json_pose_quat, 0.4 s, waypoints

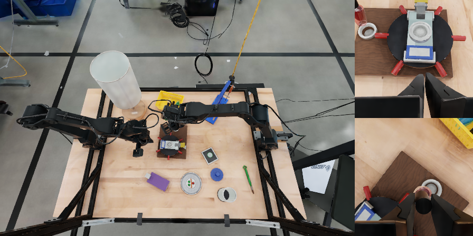R 87 29 113, 22 31 -92, 57 -81 -13, 14. L -7 147 101, -2 -65 -76, -100 2 1, 0. Camera -253 6 932, 41 1 -91, 1 -100 -1
{"right": {"position": [0.087, 0.029, 0.113], "rotation": [0.118, -0.939, -0.286, -0.154], "gripper": 0.014}, "left": {"position": [-0.007, 0.147, 0.101], "rotation": [0.248, 0.659, -0.668, 0.239], "gripper": 0.000}}

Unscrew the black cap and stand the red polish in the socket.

{"right": {"position": [0.094, 0.025, 0.094], "rotation": [0.046, -0.954, -0.269, -0.127], "gripper": 0.000}, "left": {"rotation": [0.249, 0.659, -0.668, 0.240]}}
